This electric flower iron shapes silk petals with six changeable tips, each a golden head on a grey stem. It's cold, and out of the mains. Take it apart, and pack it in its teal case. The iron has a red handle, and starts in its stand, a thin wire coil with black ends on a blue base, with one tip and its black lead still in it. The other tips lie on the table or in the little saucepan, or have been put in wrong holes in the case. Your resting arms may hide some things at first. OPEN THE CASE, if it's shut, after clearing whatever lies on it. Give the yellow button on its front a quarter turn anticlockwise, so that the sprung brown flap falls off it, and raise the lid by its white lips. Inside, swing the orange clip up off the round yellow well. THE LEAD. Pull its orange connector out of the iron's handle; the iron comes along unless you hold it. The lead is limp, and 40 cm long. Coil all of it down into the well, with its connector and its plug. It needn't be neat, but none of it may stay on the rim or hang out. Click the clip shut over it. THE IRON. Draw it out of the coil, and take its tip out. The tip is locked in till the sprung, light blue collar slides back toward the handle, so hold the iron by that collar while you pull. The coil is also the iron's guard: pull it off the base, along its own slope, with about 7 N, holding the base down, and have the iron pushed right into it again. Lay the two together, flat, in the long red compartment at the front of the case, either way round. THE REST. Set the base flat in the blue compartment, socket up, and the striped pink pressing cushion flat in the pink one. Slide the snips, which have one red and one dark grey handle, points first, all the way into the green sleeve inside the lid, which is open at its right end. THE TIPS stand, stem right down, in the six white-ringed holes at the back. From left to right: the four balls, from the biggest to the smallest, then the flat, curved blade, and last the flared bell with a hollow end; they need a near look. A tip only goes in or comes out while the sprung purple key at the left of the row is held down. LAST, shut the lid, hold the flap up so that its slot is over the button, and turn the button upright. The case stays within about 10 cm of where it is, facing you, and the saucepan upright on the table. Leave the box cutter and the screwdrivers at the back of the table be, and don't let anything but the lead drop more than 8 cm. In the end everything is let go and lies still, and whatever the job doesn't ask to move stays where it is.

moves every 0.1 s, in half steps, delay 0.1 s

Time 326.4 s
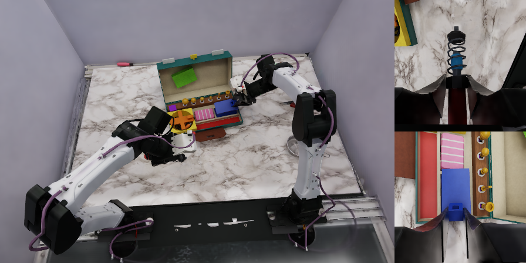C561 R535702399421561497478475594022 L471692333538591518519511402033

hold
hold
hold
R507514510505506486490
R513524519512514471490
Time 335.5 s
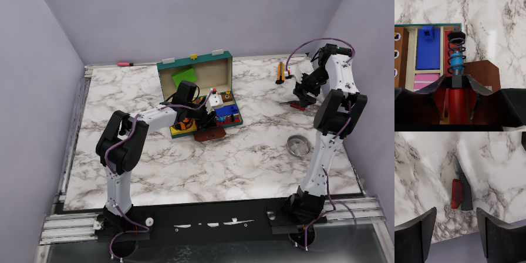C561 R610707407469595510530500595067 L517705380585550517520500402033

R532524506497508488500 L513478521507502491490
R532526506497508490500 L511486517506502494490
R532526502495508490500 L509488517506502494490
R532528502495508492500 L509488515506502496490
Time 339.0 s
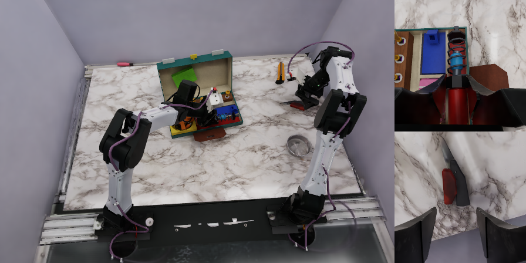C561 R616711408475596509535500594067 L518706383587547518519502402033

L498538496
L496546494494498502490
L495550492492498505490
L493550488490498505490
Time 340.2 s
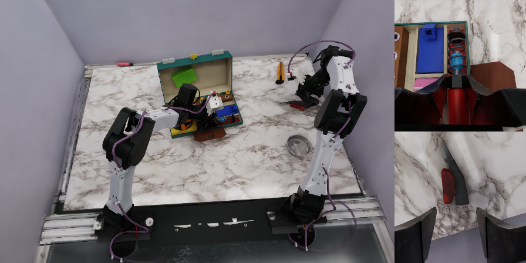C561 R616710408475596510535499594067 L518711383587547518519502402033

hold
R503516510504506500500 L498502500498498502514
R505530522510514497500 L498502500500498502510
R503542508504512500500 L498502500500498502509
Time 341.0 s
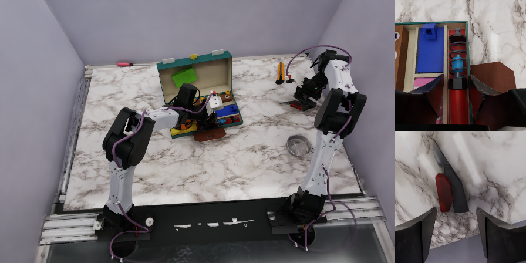C561 R616716409475596512538498593067 L518711383586547518520501402042

R497522492 L493484492496500504500
R498514494 L494472494494498504500
R497514492 L494458496494496504500
R497514490 L488436505498484502500
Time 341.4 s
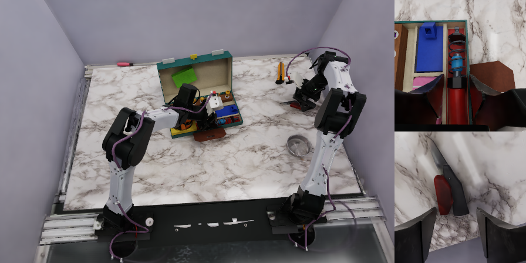C561 R617718409475596512538498592067 L518712382586549517520499402042

R497514490 L485406519506474498500
R497510490 L471392510510462495500
R498506494 L457398493512454493500
R500504496 L442422472508448493500
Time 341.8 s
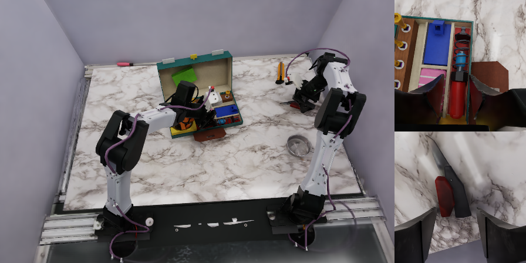C561 R616719408475596511539499592067 L514705382582551527532499405042

L438438472506444496500
L440444470504442496500
L442446470506442496500
L440448468506440498500
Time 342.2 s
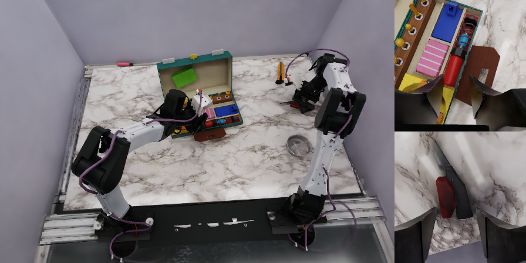C561 R616720408475596511540500592067 L503700374571553546556498417042

L436450468506440498500
L434452468504438498500
L428458465502438500500
L423464461500438500500
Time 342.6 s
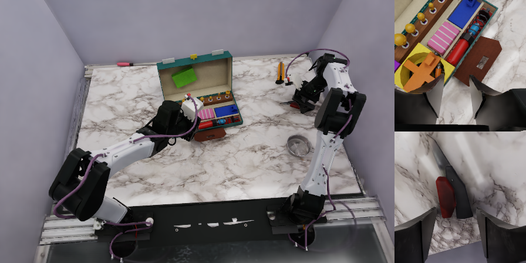C561 R616720408475596511540500592067 L494695367556553564576499435042

L425470459500440502500
L442480470500454502500
L448486475498458502500
L451490479498462504500
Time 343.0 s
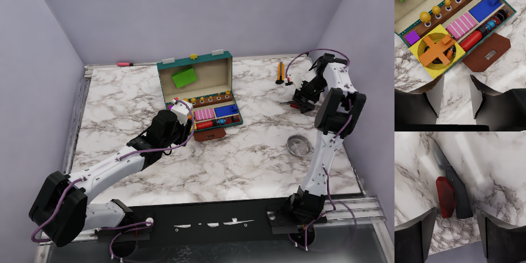C561 R616720408475596511540500592067 L485690361538553576589500455042

L452492477498466504500
L459488479500470502500
L467488484502476502500
L481486489502484500500
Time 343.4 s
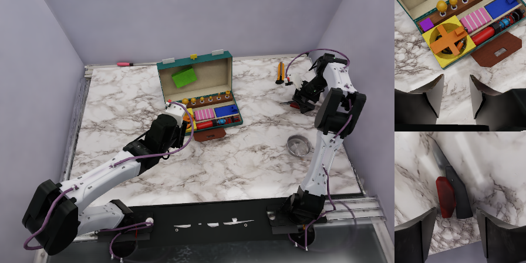C561 R616720408475596511540500592067 L479690358526554580595501468042

L491484489504492500500
L497480490506496498500
L501474490508498497500
L503474492508500497500
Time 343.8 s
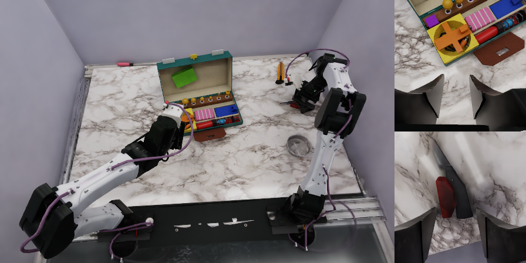C561 R616720408475596511540500592067 L478689357523554581596501472042

L503478492506500498500
L502484496
L500488498
L500488498
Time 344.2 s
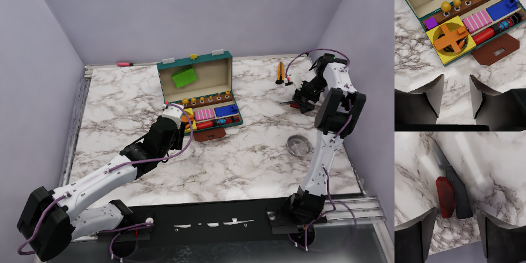C561 R616720408475596511540500592067 L479687356525553581596500471042

L500488500
L498488500
L498488500
L498490500
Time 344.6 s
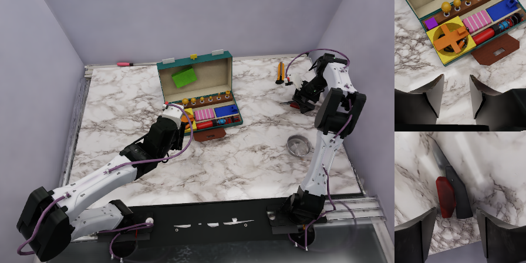C561 R616720408475596511540500592067 L479686356524552582596500471042

L500494500
hold
hold
hold
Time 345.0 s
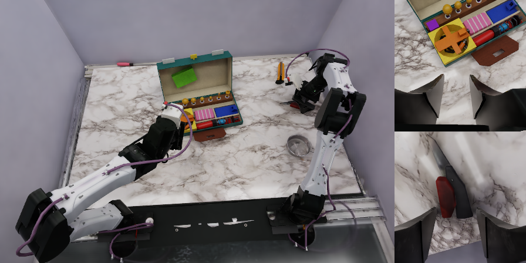C561 R616720408475596511540500592067 L478685356524551583596500472042

R500498502502500500460
R500498502500500500460
R498500500500500500460
R498500500500500500460
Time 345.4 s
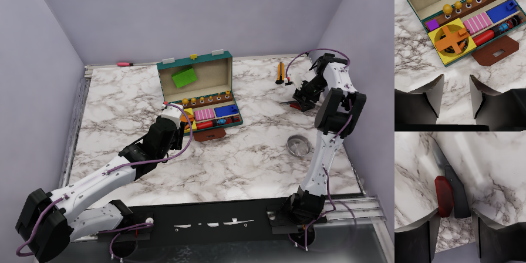C561 R616719408475596511540500592051 L478685356524551583596500472042

R500500502500500500460
R500500500500500500460
R497476514508502497490
R494452530518504495490
R468438538530502492490
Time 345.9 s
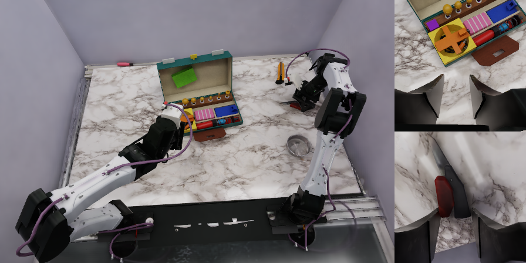C561 R616719408475596511540499592051 L478685356524551583596500472042

R447428542539500489490
R436436538539498489490
R421446545541494489490
R419460551543496487490
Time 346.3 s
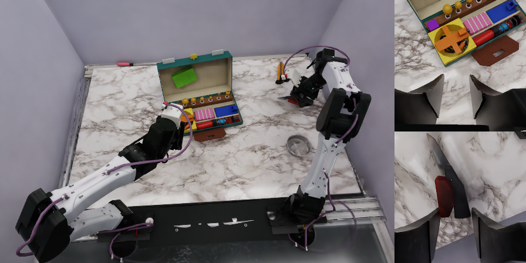C561 R610710409478594524539486591051 L478685356524551583596500472042

R429476543539498489490
R427470547543500487490
R427460555549502487490
R434454558549504487490
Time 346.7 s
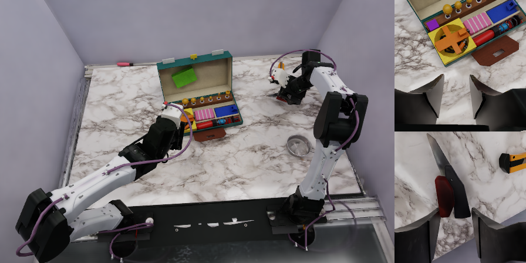C561 R597707411479591536534472590051 L478685356524551583596500472042

R430446561553504487490
R428442563555504486490
R434448556553506487490
R430442557555506488490
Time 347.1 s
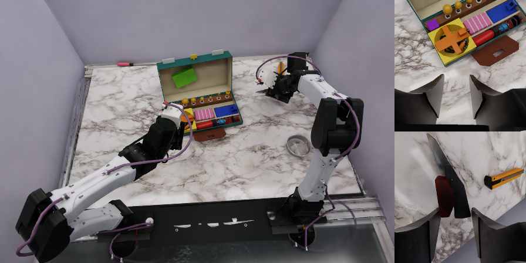C561 R585703413482584551530455584051 L478685356524551583596500472042

R428436561557506488490
R434436558557506490490
R427432555557506490490
R425430551557504490490
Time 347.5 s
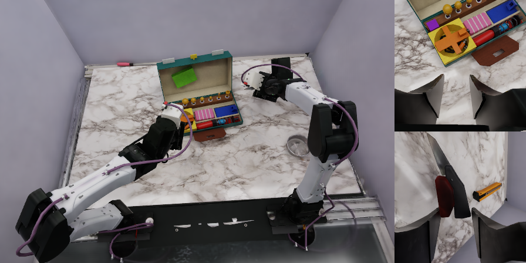C561 R573700416484575564524440576051 L478685356524551583596500472042

R429428547555504490490
R425424545558504492490
R423422543560504492490
R430422541558504492490
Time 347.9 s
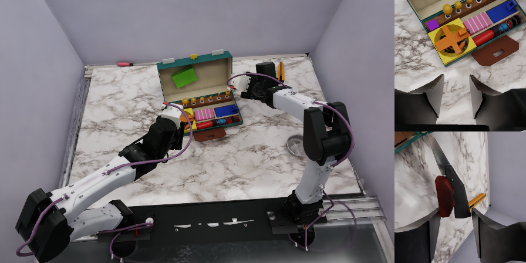C561 R560697419484564575518427566051 L478685356524551583596500472042

R424420539560502492490
R422422537560502492490
R428430535556504492490
R422442531554504493490
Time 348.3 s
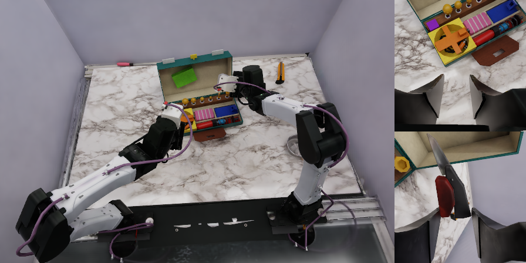C561 R548690421483549585512415551051 L478686356524551583596501472042

R420458529550504493490
R426468527546504493490
R426478531542502493490
R430476537538502496490
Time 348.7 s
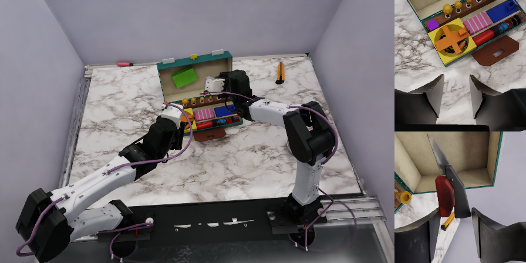C561 R535688422480537591506408539051 L478686356524551583596501472042

R446470540536504500490
R459472543528504504490
R469474540524506506490
R473478542520506507490
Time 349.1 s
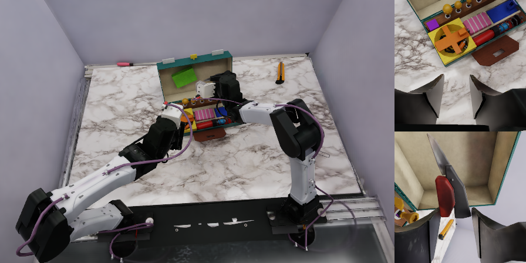C561 R527691425478533592500406534051 L478686356524551583596501472042

R474484538516506507490
R478486529514506507490
R482484529514506507490
R482484529514506507490
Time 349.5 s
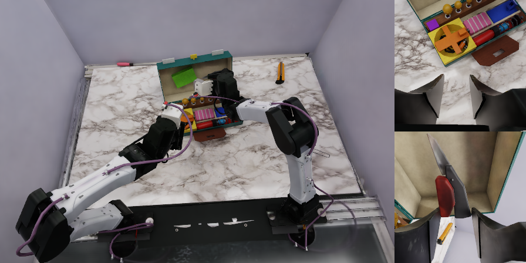C561 R525691428478532592501405533051 L478686356524551583596501472042

R484488531514506507490
R486492533512506507490
R488494533512506507490
R490492529512506507490
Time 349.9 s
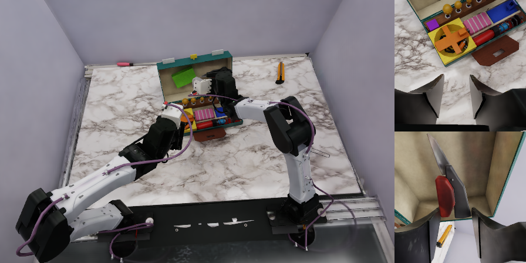C561 R524691430478531593501405532051 L478686356524551583596501472042

R491488523512506507490
R491488519512506507490
R493486518512506507490
R493486518512506507490
R495486520512506507490
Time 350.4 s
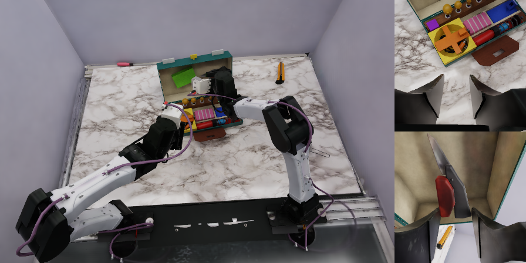C561 R523692431478531593501405532051 L478686356524551583596501472042

R497486516512506507490
R499482512512506505490
R500478506510506505490
R500476504508504505490
